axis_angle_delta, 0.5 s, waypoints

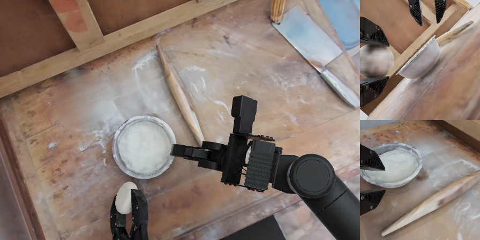R 329 -63 83, 42 46 -78, -40 -69 -61, 34. L 286 88 87, 93 -31 -19, 9 71 -70, 53. Camera 188 5 1090, 21 -9 -97, -39 -92 0

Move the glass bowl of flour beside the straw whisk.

right position: -0.1 -0.2 -0.2; rotation: -0.74 0.67 0.08 0.4; gripper: 3.2
left position: -0.1 -0.2 0.0; rotation: -0.44 -0.02 -0.90 0.4; gripper: 3.3
